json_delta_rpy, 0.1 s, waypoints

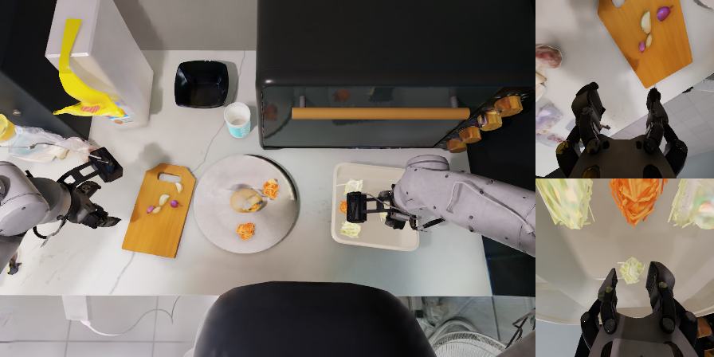R 364 -288 21, 0 -3 -100, 100 -5 1, 53. L 350 385 110, 15 -15 -98, -71 -70 0, 77. Camera 188 14 877, 29 0 -96, 1 -100 0

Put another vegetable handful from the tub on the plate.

{"right": {"position": {"x": -0.8, "y": 0.8, "z": -4.2}, "rotation": {"roll": 0.5, "pitch": 0.1, "yaw": -0.4}, "grip": 0.35}, "left": {"position": {"x": -0.5, "y": 0.0, "z": -0.5}, "rotation": {"roll": 0.1, "pitch": 0.1, "yaw": -0.3}}}
